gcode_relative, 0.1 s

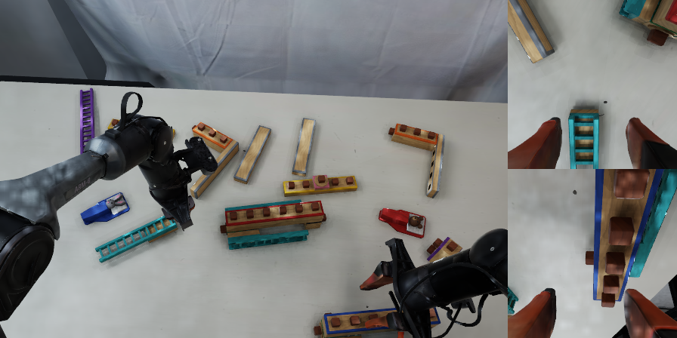R 175 -194 103, -3 52 -86, -99 -12 -4, 44. L 351 153 83, 4 -5 -100, -86 -51 -1, 45. Camera -7 -9 758, 55 3 -83, 5 -100 0

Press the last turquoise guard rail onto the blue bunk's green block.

T1 G91 G1 X-1.9 Y0.6 Z-2.0 A-0.2 B0.3 C0.4 S45.5
T2 G91 G1 X-0.7 Y5.9 Z-3.1 A0.1 B0.6 C0.4 S45.6
